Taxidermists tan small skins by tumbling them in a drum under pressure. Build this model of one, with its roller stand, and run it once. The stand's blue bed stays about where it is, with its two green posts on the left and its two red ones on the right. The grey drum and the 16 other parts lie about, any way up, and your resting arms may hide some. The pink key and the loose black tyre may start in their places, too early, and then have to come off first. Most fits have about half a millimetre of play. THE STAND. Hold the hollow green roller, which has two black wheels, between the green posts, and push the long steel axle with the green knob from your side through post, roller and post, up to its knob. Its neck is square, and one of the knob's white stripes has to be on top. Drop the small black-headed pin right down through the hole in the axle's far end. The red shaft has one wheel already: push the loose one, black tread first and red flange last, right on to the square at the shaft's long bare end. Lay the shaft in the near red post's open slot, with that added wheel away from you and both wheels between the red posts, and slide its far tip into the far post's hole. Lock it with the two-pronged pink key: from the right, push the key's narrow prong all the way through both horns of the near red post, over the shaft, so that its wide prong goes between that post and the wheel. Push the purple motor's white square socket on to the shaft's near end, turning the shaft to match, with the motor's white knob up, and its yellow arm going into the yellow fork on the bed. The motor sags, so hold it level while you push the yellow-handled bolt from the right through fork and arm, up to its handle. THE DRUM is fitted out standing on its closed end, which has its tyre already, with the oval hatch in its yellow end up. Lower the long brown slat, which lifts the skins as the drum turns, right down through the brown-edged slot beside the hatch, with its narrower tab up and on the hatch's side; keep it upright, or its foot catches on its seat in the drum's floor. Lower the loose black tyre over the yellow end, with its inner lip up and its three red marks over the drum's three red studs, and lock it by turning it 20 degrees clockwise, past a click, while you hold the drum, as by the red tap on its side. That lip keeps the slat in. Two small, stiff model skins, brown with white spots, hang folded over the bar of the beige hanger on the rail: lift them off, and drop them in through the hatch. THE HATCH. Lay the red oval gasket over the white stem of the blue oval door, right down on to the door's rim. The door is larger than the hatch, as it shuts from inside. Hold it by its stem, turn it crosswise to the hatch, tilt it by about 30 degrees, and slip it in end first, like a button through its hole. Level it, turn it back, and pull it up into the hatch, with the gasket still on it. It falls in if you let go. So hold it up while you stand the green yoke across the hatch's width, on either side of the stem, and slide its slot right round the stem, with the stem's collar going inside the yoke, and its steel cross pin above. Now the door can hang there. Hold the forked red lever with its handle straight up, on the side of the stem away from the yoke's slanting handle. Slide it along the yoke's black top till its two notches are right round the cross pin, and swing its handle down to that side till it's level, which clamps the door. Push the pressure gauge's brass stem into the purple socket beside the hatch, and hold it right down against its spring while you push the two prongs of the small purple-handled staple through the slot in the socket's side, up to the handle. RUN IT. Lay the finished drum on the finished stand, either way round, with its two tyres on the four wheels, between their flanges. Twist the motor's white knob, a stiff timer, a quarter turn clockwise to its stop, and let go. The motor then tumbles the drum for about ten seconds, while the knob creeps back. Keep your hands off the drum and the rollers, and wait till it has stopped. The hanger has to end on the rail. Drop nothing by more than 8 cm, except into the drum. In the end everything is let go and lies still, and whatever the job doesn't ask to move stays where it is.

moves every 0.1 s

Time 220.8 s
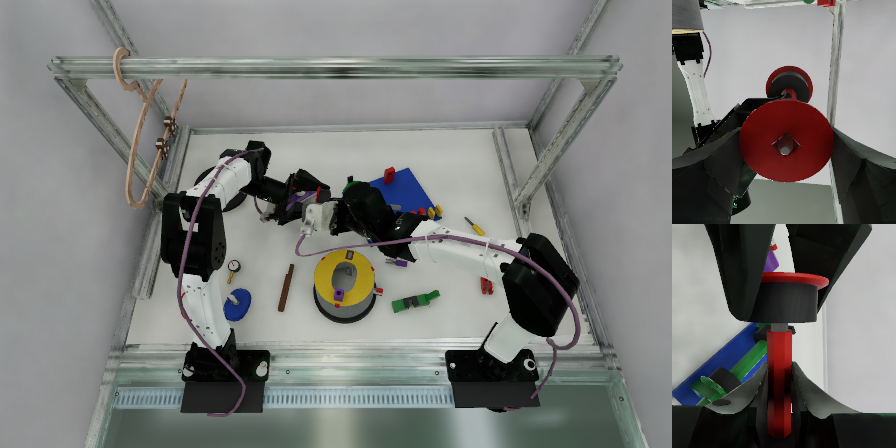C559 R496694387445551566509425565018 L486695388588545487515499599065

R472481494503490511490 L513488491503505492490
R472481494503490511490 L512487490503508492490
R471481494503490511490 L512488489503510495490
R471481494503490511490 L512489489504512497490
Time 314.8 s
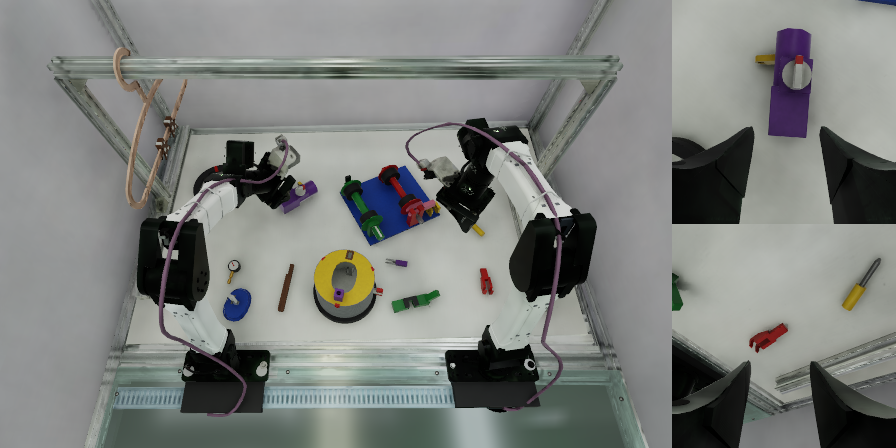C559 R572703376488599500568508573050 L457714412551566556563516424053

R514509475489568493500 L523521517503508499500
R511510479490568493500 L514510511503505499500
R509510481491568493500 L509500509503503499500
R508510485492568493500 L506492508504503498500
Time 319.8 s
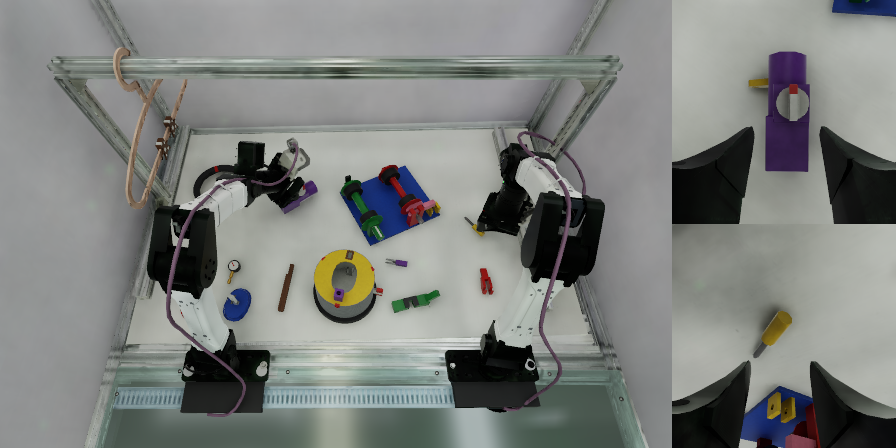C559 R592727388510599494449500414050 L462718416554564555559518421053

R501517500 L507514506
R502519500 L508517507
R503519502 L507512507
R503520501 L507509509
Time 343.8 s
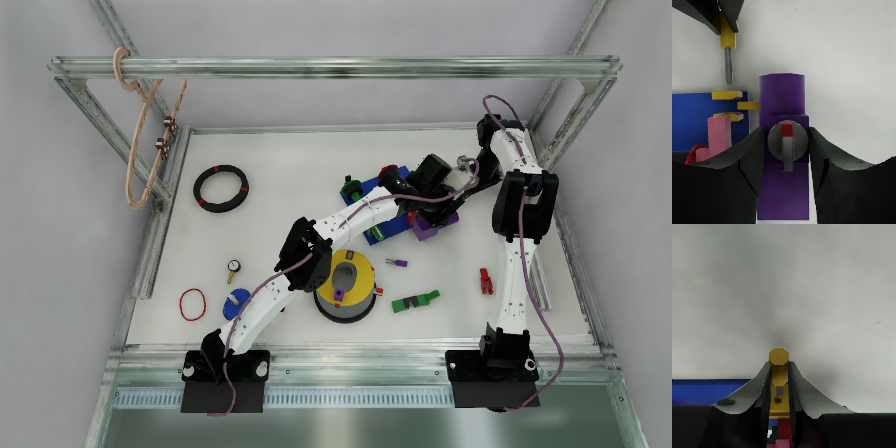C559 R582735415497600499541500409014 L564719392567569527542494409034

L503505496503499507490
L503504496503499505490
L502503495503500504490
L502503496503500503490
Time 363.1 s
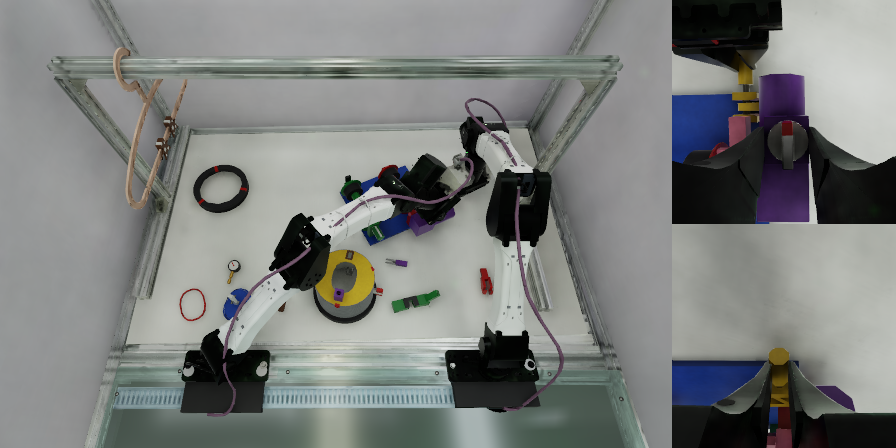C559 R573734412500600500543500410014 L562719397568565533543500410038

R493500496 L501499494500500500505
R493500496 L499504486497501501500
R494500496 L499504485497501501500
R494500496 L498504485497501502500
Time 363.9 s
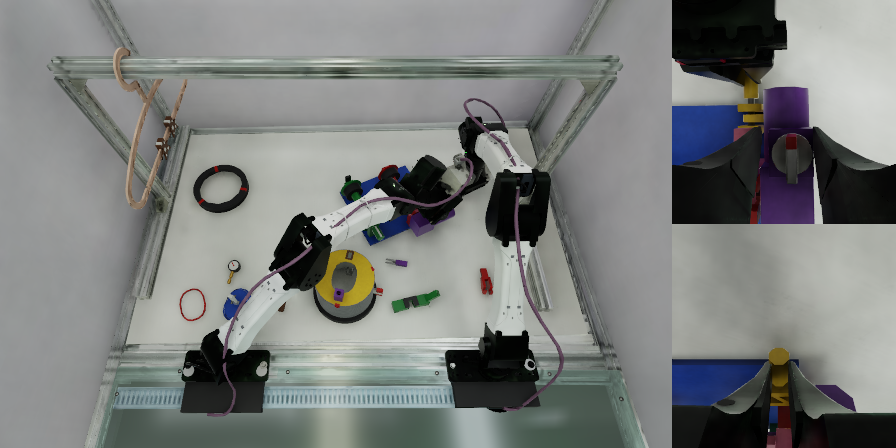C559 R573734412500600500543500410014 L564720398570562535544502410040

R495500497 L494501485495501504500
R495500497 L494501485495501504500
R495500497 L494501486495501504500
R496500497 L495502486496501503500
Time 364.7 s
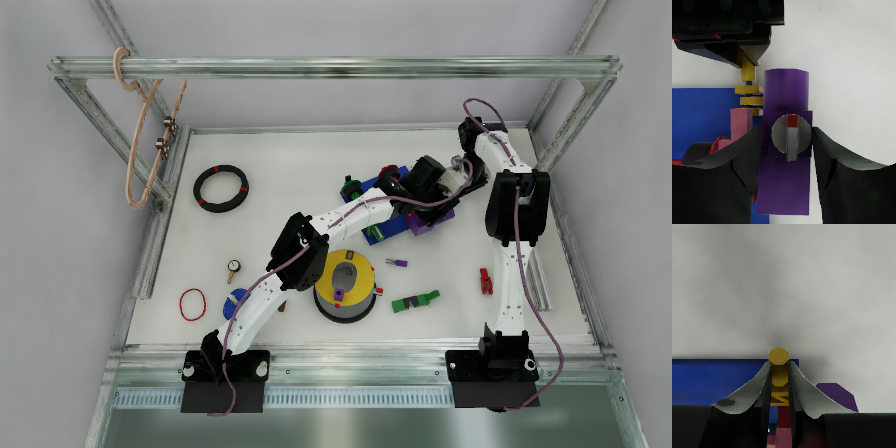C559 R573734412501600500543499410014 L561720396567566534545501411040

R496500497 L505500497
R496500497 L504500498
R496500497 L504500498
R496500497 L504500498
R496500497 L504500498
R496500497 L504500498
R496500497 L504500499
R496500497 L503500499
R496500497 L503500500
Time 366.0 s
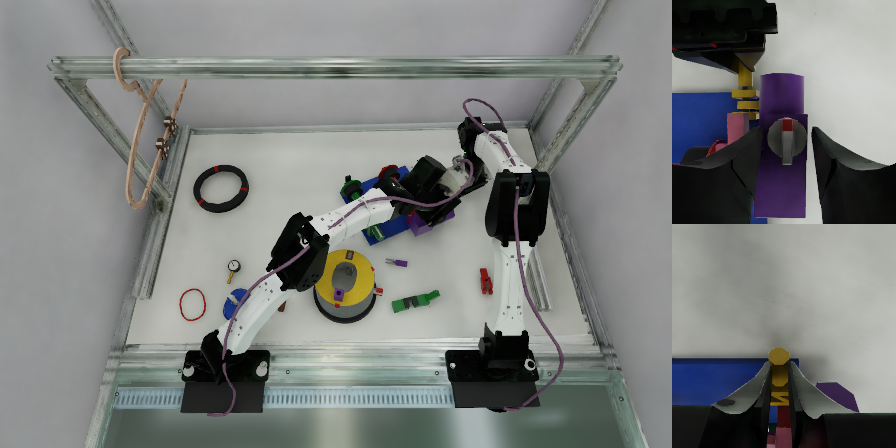C559 R573735412500600499543499410014 L562719395568565534544501410040

R497500497 L499502501
R497500498 L499502500
L499502500
L499503500
L499503500
R503499501500501500514 L499503500499500501505
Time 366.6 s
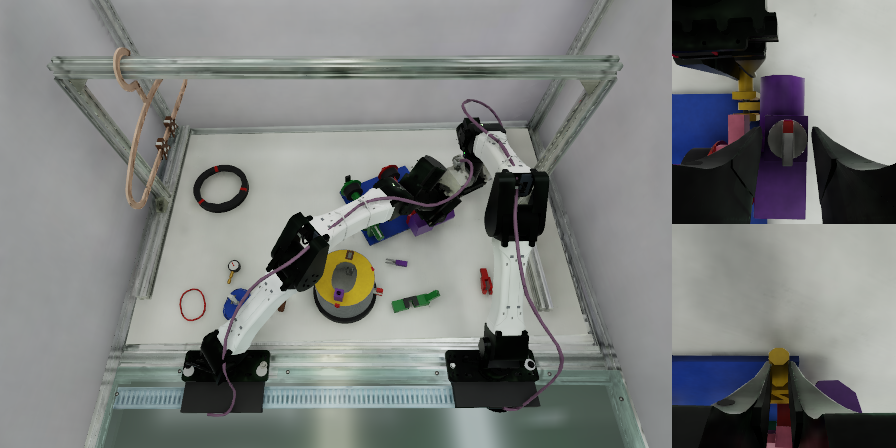C559 R571735411499600499543499410015 L562719395568565534544501410040

R504500501500500500513 L499503500499500501505
R507499502500500500511 L493495497499500501505
R516501508 L487488494
R519495505500501497500 L476479488
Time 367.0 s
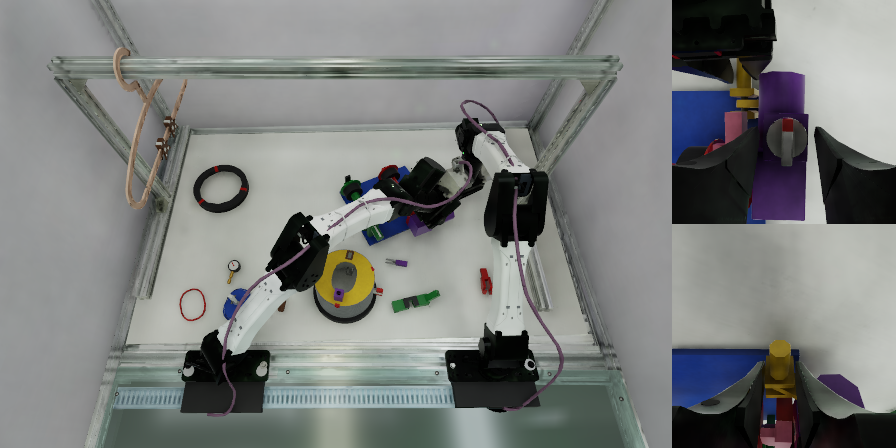C559 R570734410497600497544499410026 L561720394568566533544500410045

R522490501498500497500 L467465484499500501500
R524483501497501496500 L450463481494497506485
R528481502497501495500 L440465481490495510485
R531475507501501492500 L426467483487491512488
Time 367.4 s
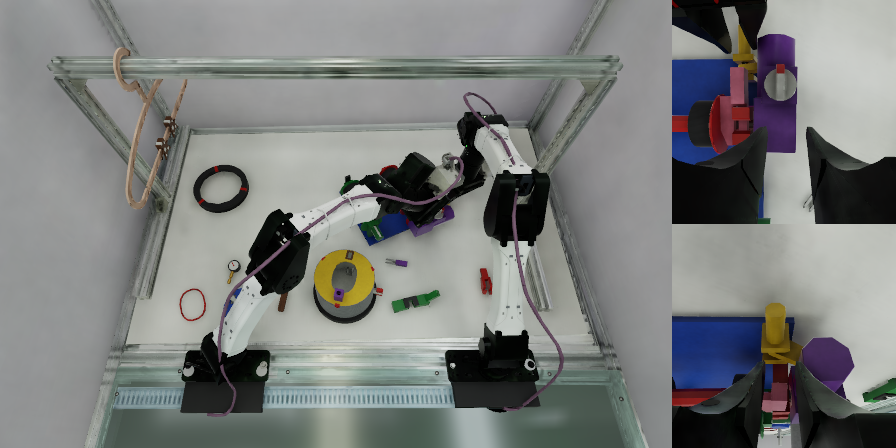C559 R568726408491599492545497411026 L550710388565569531545498411031

R531472508504501491500 L413471481485488515500
R524468503509498489500 L404483480481484517500
R519462500514495487500 L403491480479482518500
R517454490521489485500 L402509481476478521500
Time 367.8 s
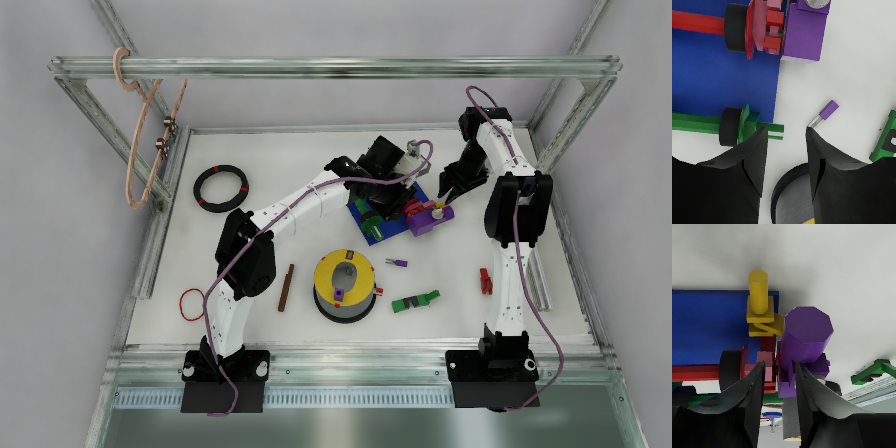C559 R566719403492599490548495412026 L526702385553580529557491419030

R517446485527483483500 L400524481473476523500
R522449482531480482500 L401534480471474525500
R527456484531480482500 L403536478471473526500
R531464488531478481500 L408531475471472525500
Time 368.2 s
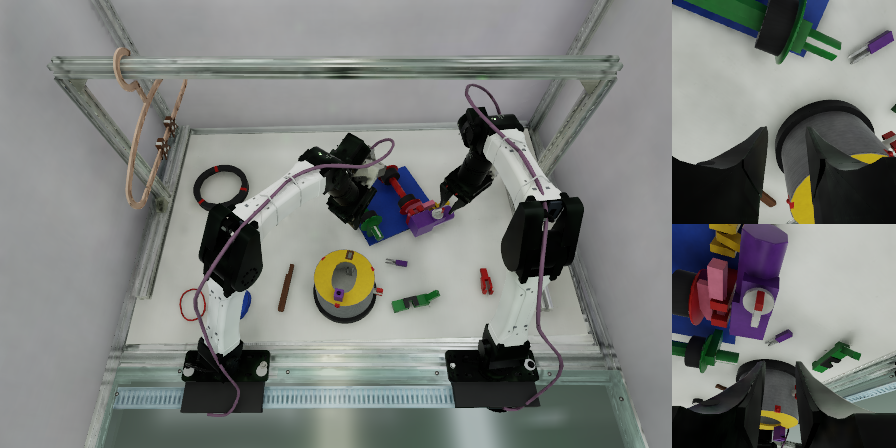C559 R563703386496600505565506424026 L500711382531594516578485439030

R533468493532476480500 L412529472471473525500
R536464491537467478500 L415526467470473525500
R538457488542460477500 L416525463469473526500
R539450481546454477500 L423524463470475524500
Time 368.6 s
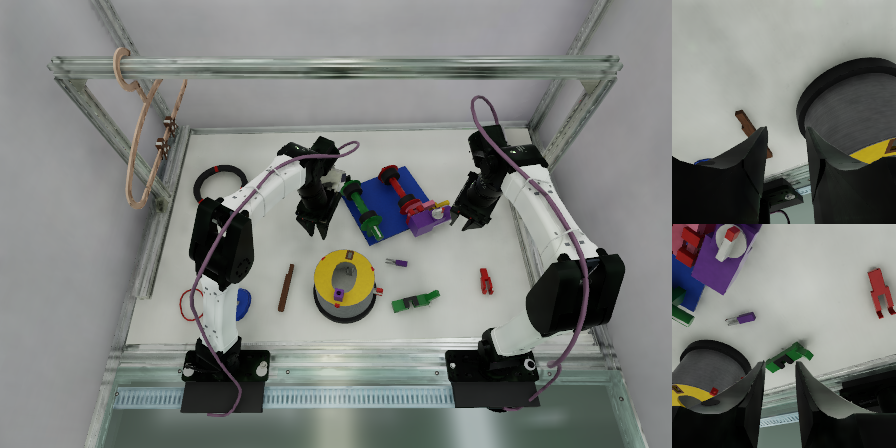C559 R566694370497596527587516454026 L479717377513599499593487465030

R538444479548452477500 L431523463470477523500
R536447483546457478500 L446523470476482518500
R534452488542463479500 L459521475481486514500
R535461499535477480500 L472522477486493511500
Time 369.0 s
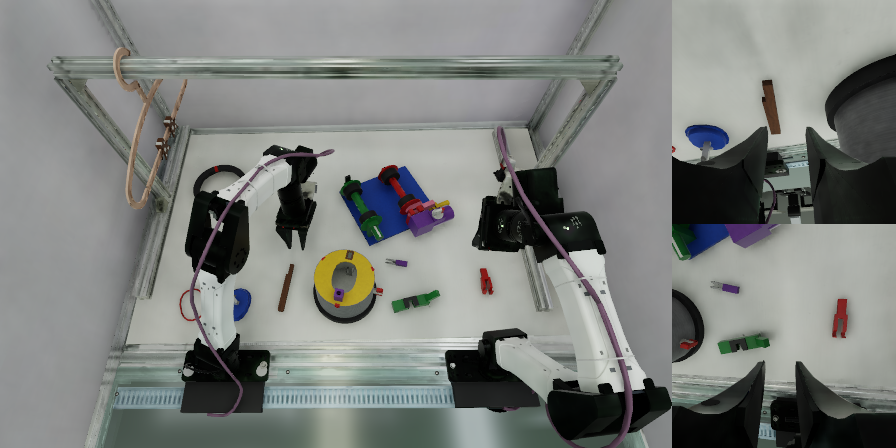C559 R571681353486580558599516503026 L466723372504598483599494485030

R534468507530488481500 L480524479489497509500
R529476518522497485500 L485519482491499507500
R525482524516502488500 L487514487493500506500
R523485529513505490500 L489507491494500506500
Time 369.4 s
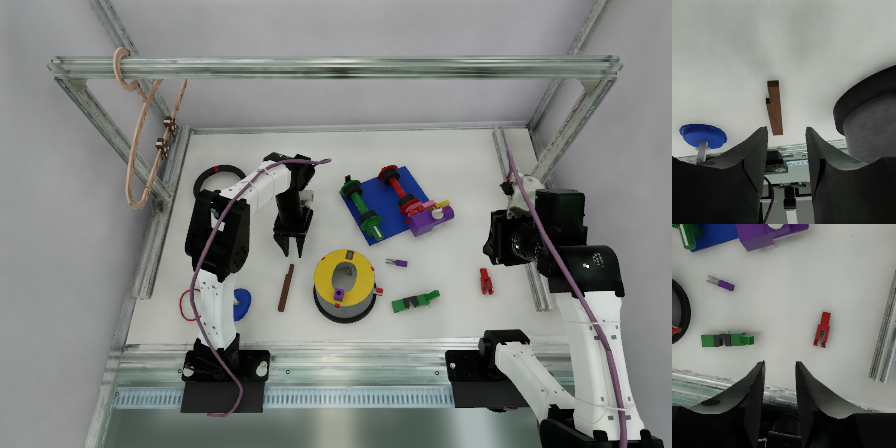C559 R573678349482573566598508518026 L464727370502598479599495487030

R523486529512507491500 L489505491494500506500
R523486529512508492500 L488504490493500506500
R523486529512509492500 L488504489493500506500
R522485528512509493500 L489503490494500505500
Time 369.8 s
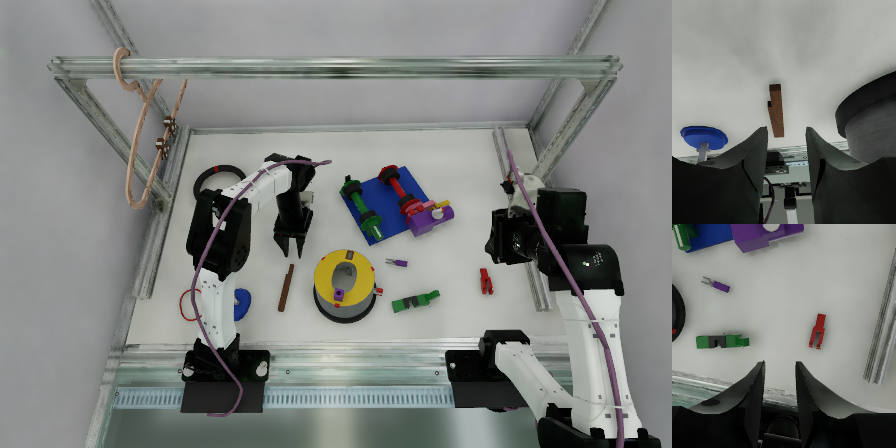C559 R575677350484573567598506517026 L463728369501598478599496487030

R517485526511507494500 L491500492495500504500
R513486521510505495500 L493498493497500503500
R508487517509503496500 L496499495498500502500
R504489512508502498500 L498499497
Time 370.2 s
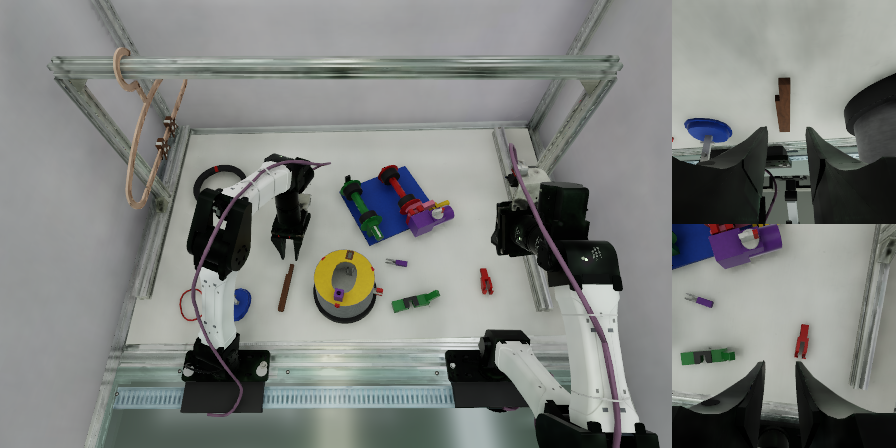C559 R578676355491570571599500512026 L461728368497597475599499487030

R502491508506501499500
R500494504504500500500
R498497501
R498499499
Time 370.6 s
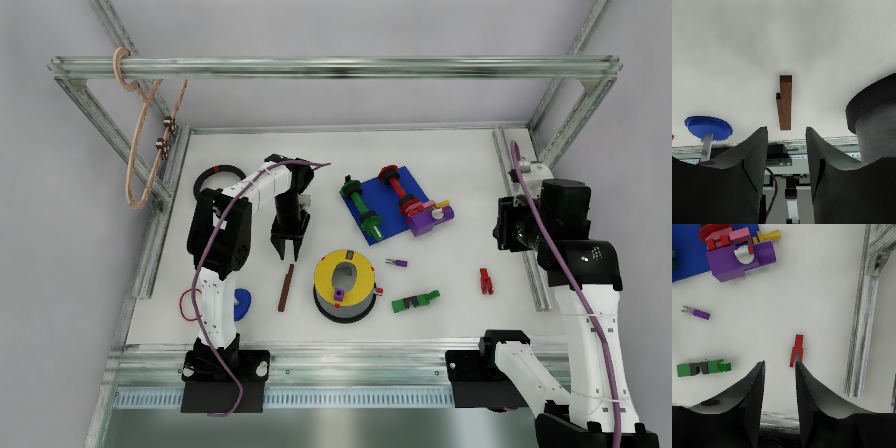C559 R579674357492567574599499511026 L461728367497597474599500487030

R498500499
R499501498
R499501498
R499501498
R499501499
R499501499
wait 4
L501509499
L500516498
L500518498
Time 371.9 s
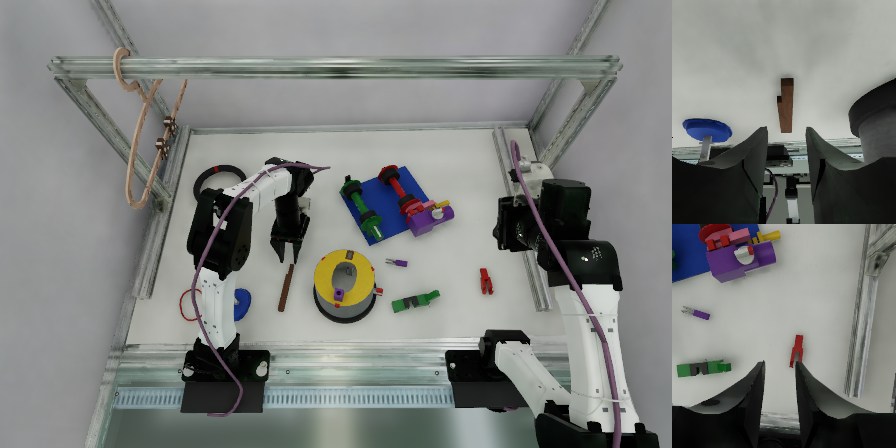C559 R579674357492567574599499511026 L460731366497596473599500487030

L502517502502500500500
L503516504503500500500
L502516503
L502514502
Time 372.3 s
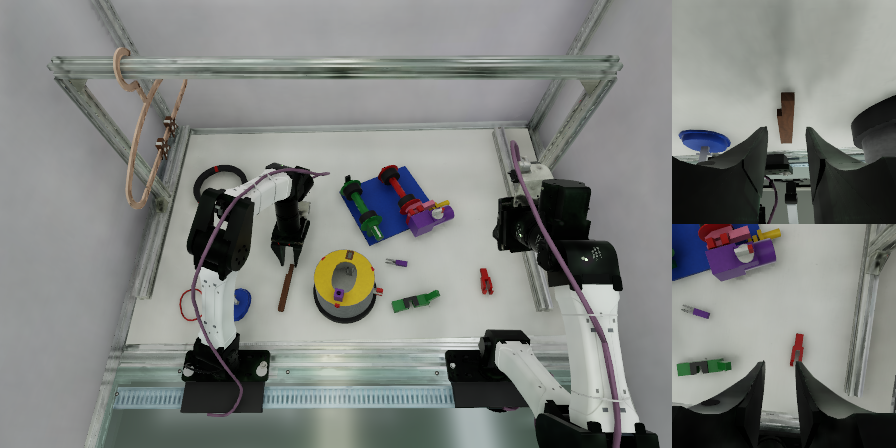C559 R579674356492567574599499511026 L460734365497597474599500487030

L502513502
L502513502
L502515501
L501516500
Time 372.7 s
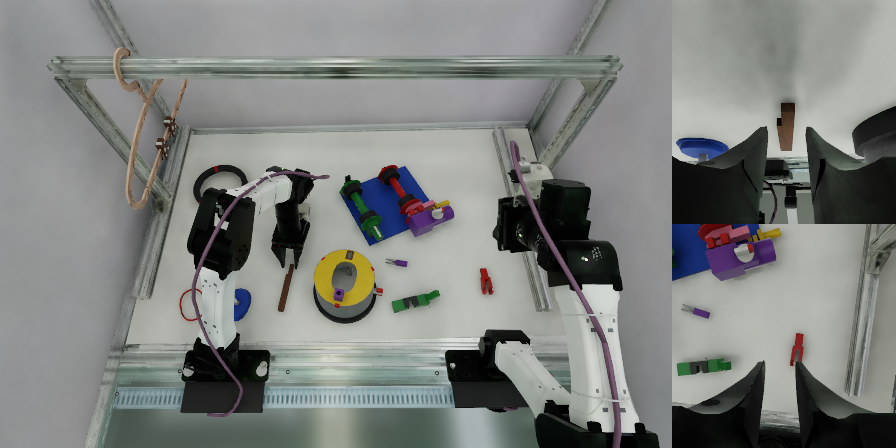C559 R579674356492567574599499511026 L460737365497597475599499487030

L501513501
L501510501
L502507502
L502506501
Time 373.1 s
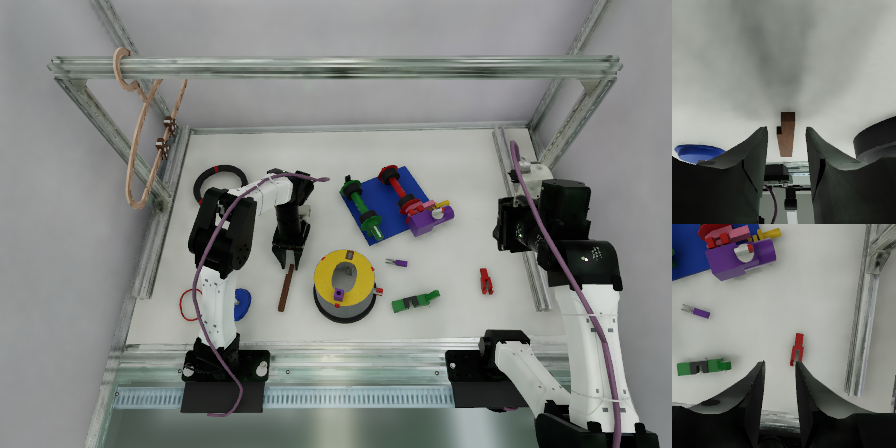C559 R579674356492567574599499511026 L460738366497597475599499487030

L501505501
L501505500
L500504500
L500503501
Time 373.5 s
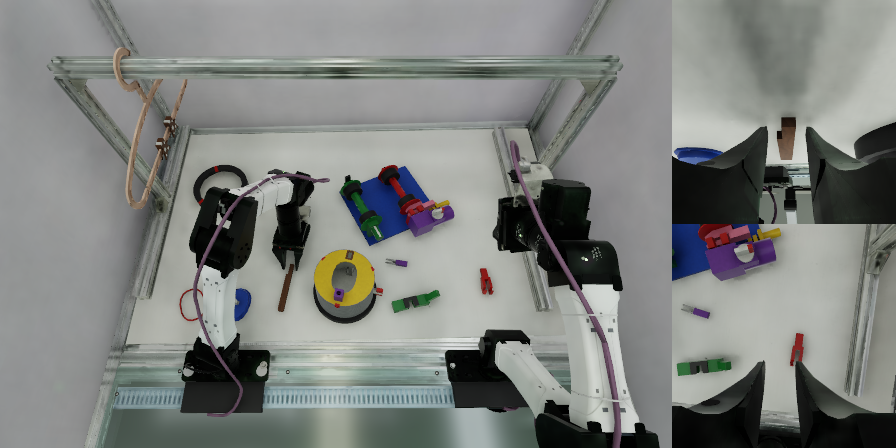C559 R579674356492567574599499511026 L460739366497597475599500488030

hold
hold
hold
hold
hold
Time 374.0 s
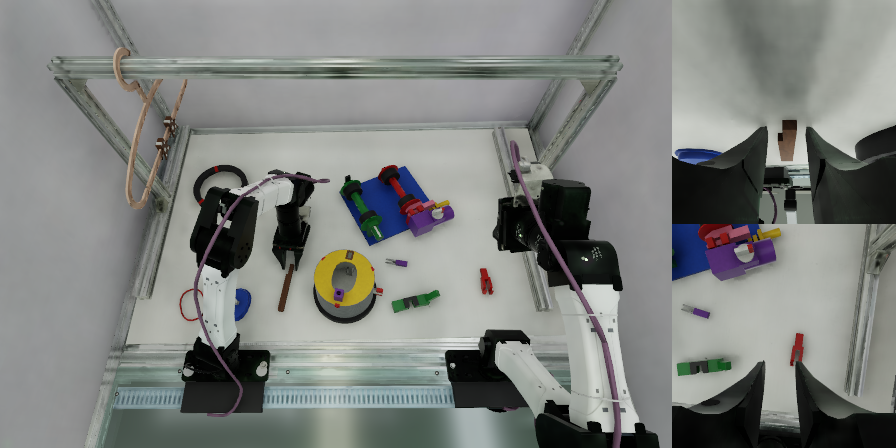C559 R579674356492567574599499511026 L460740366497597475599500487030

L501499500501500499469
L501499500500500499469
L501499500500500500480
L501499500500500500491
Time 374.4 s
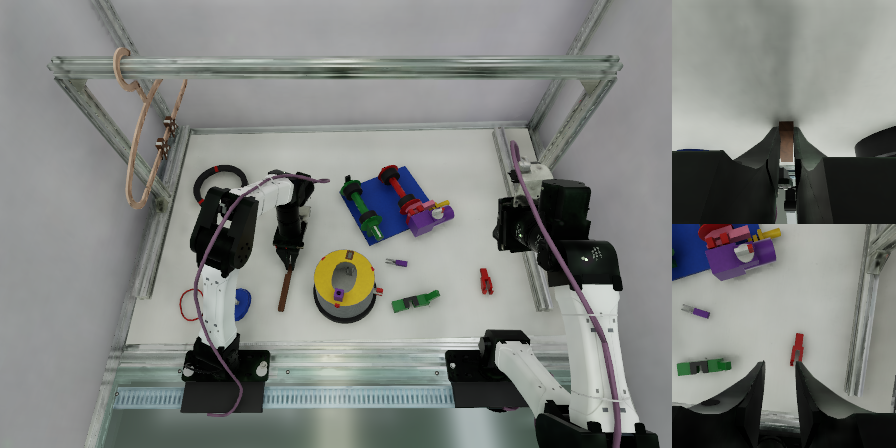C559 R579674356492567574599499511026 L460740366497597475599500487010

L501499500500500500490
L501499500500500500490
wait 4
L500484494498501499490
L499470487495502498490
L504447479496506488490
L509425475499511478490
L516407471506518465490
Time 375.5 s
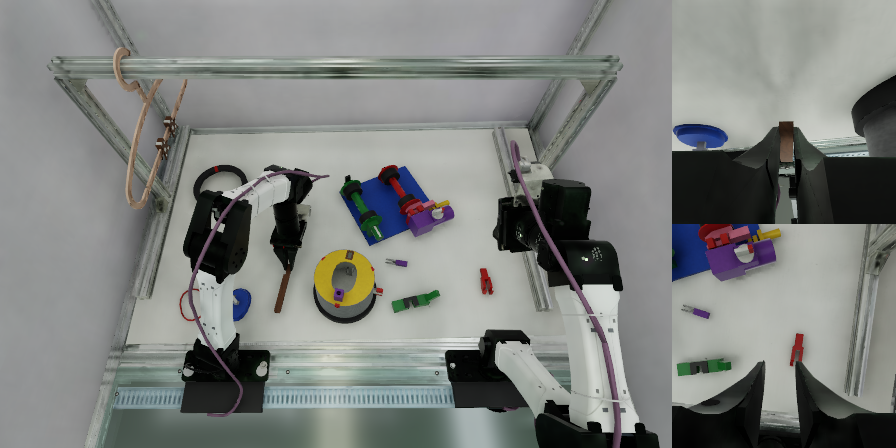C559 R579674356492567574599499511026 L461728362503596473598492483010

L520401465510523457490
L527410468514529451490
L532421472517534447490
L536433483521537447490
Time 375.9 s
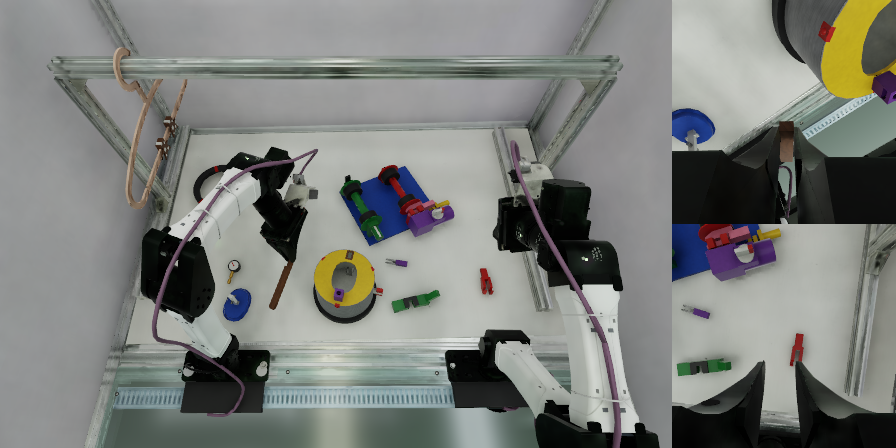C559 R579674356492567574599499511026 L469701355538591485580460455010

L539437491525538447490
L540437497531538448490
L542434503536537448490
L542433510541534449490
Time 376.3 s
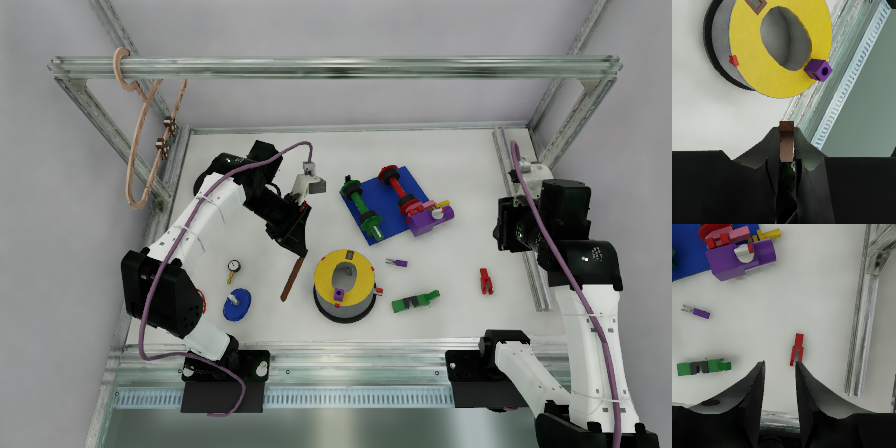C559 R579674356492567574599499511026 L478687352568572486540447425010

L542433515545532451490
L542441518545529454490
L541447519545527456490
L540461518540523462490
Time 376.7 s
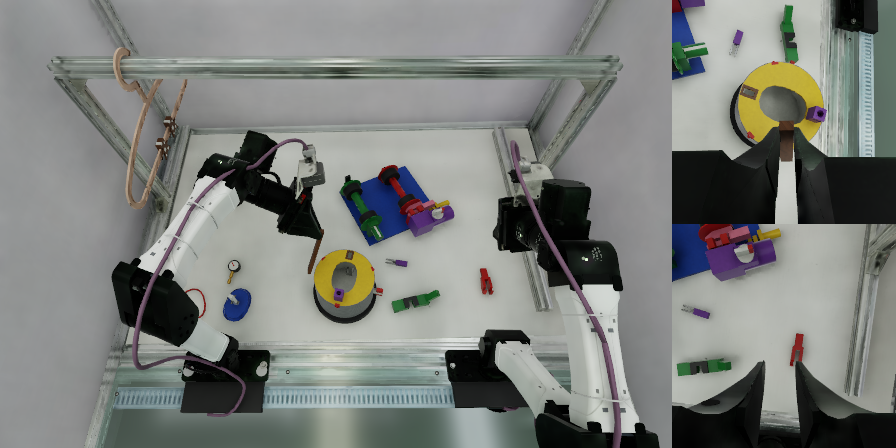C559 R579674356492567574599499511026 L486677357585551489508466406010

L538476515534520468490
L534487509526518474490
L529492506522516477490
L524493504518513480490
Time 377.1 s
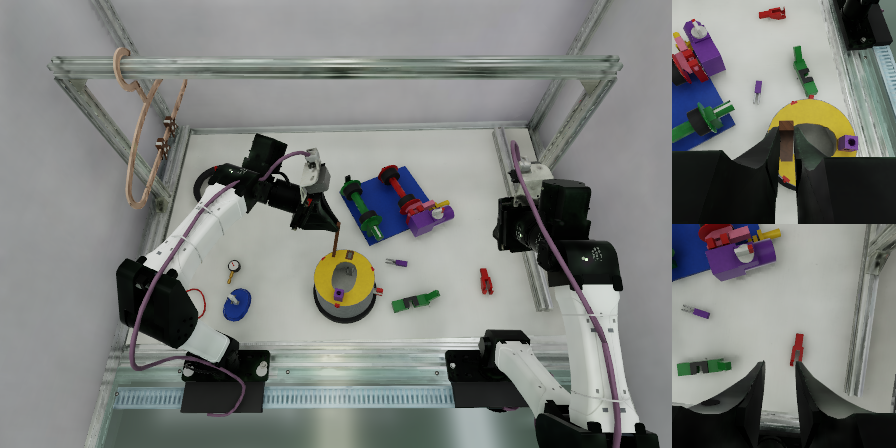C559 R579674356492567574599499511026 L496675360593535485488491401010

L520498502514512483490
L515503499510510487490
L511507496506508490490
L507506496504507492490
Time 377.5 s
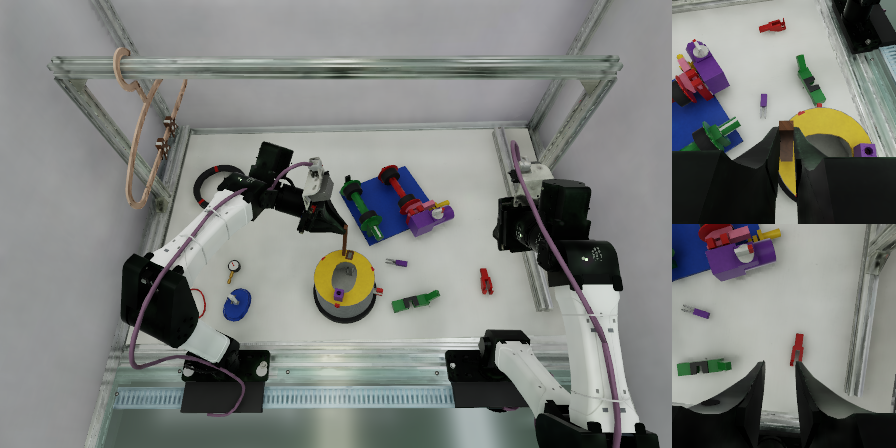C559 R579674356492567574599499511026 L499679360594530482482497402010

L505501497503506493490
L505493499504505493490
L504492499504505493490
L504492499504504493490
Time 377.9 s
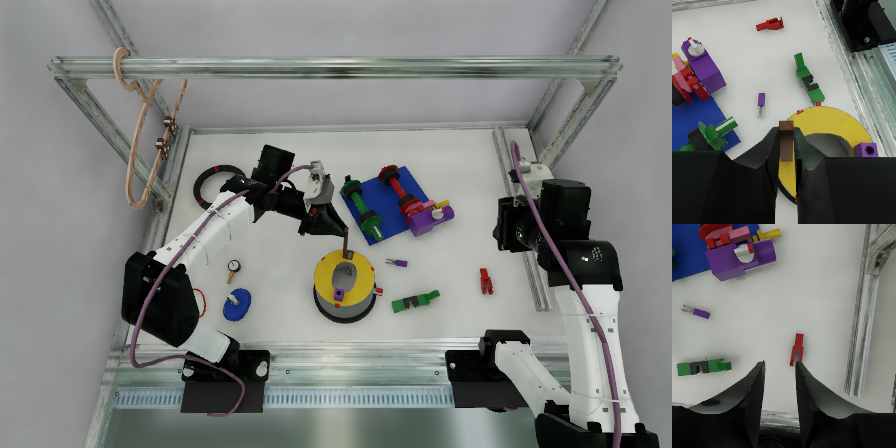C559 R579674356492567574599499511026 L499680360594529481481497402010

L504492498504504493490
L503493498503504494490
L502495498502503496490
L501497498501502498490
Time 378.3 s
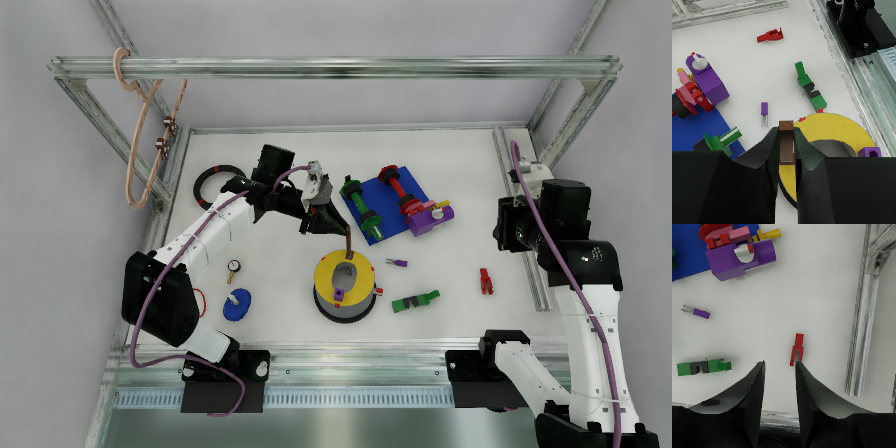C559 R579674356492567574599499511026 L500679359594525479478501402010

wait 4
L499500500
L499500499
L499501500
L500504500
L500506501498500501490
L500507501
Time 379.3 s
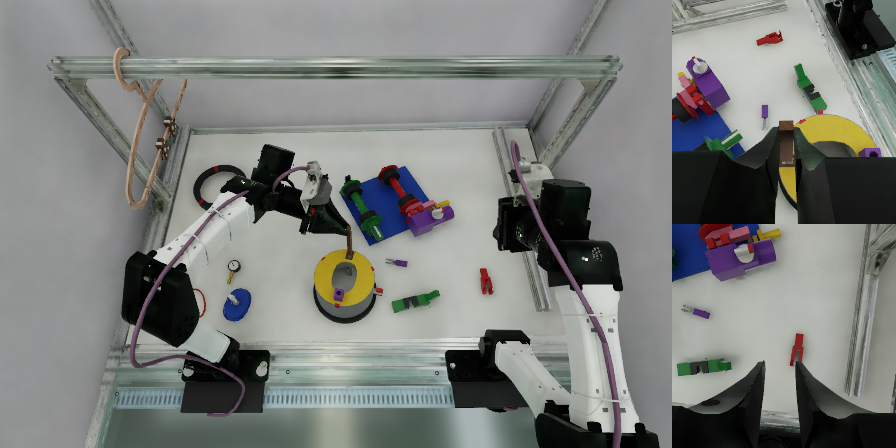C559 R579674356492567574599499511026 L500679359594524478477502403010

L501509502497500502490
L501509502497500502490
L500507501
L500505500
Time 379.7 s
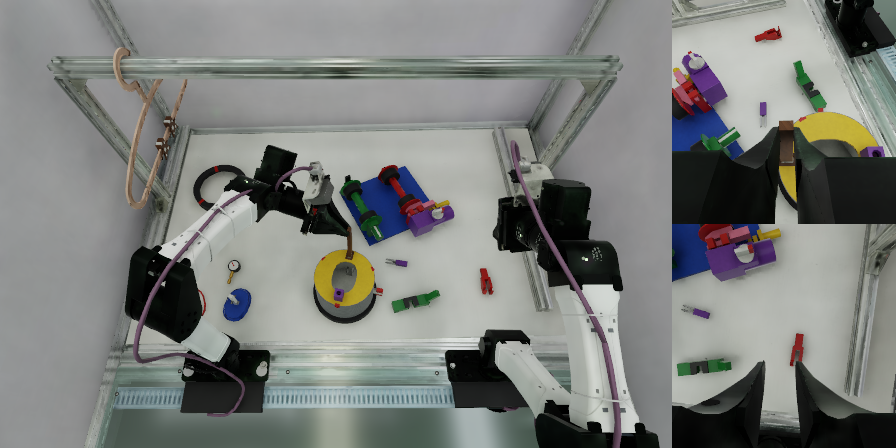C559 R579674356492567574599499511026 L501681360594525478477500403010

L499502500
hold
hold
hold
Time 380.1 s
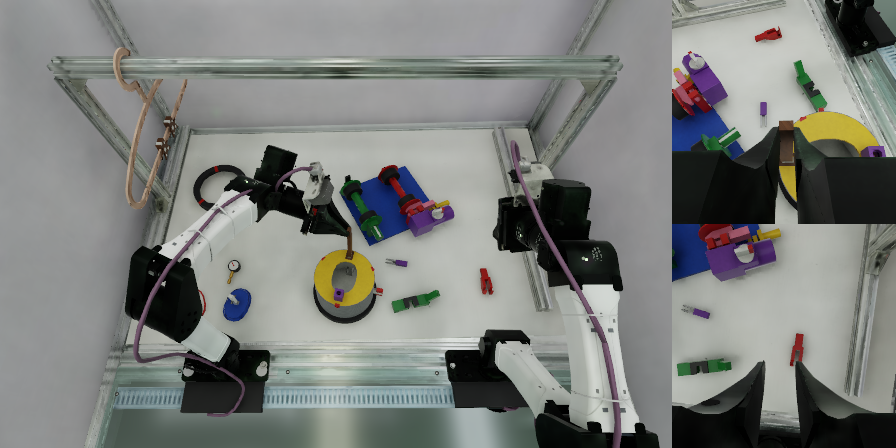C559 R579674356492567574599499511026 L501681360594525478477500403010

hold
hold
hold
hold
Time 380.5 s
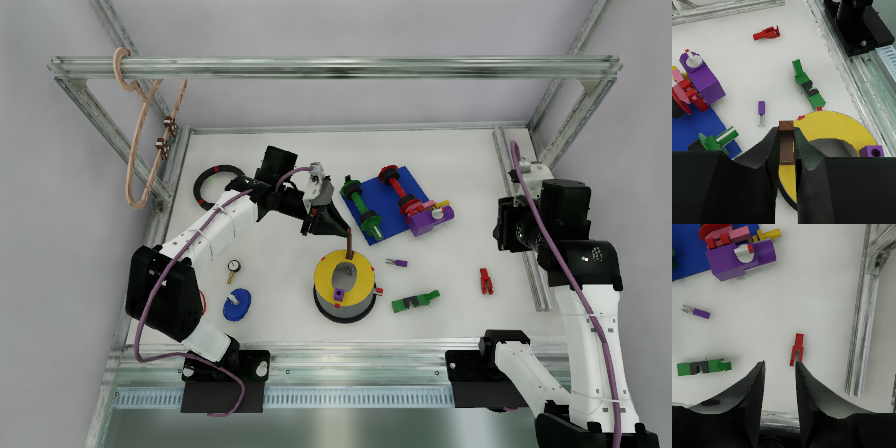C559 R579674356492567574599499511026 L501681360594525477477499403010

hold
L500506501499499501490
L500513501497499502490
L500514501497499502490
L500515501
L499519500
L499523500499499501490
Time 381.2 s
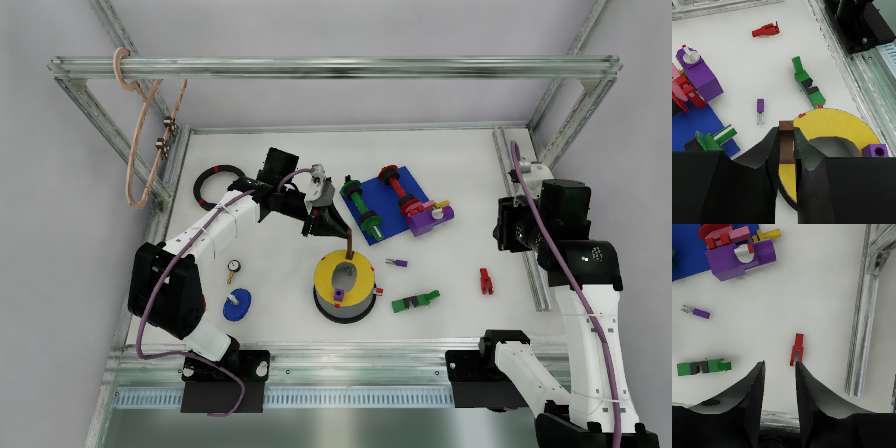C559 R579674356492567574599499511026 L501684360594526477477498403010

L499527500
L500529500
L500529500
L500528500
